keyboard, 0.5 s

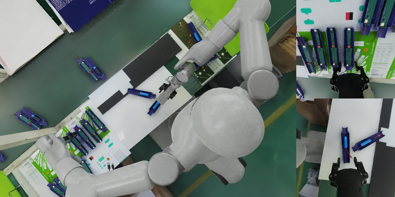R 96 1208 108, -31 89 -33, -78 -4 62, 51. L -427 1238 -138, 9 99 4, -71 9 -70, 49. Camera 1274, 0 100 7, 100 0 0

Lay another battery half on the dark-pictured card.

R> a7 f30 s10 x8
